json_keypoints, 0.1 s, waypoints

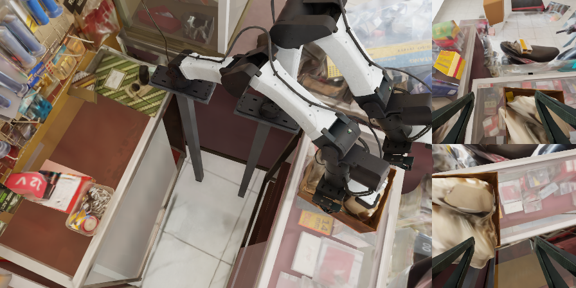R 206 388 242, 16 33 -93, 97 -22 9, 98. L 33 537 284, 2 72 -69, 100 -6 -3, 97. Camera 494 158 1049, -36 -14 -92, -36 93 0
{"right": {"points": [186.6, 347.6, 353.9, 149.2, 400.7, 237.1, 263.4, 374.5, 247.8]}, "left": {"points": [30.4, 450.5, 366.3, 91.3, 534.1, 281.8, -25.8, 540.7, 285.4]}}

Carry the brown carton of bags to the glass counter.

{"right": {"points": [185.7, 345.5, 359.2, 142.6, 399.0, 244.5, 257.6, 373.8, 250.1]}, "left": {"points": [28.7, 455.0, 346.2, 88.1, 535.0, 257.1, -30.0, 536.6, 258.0]}}
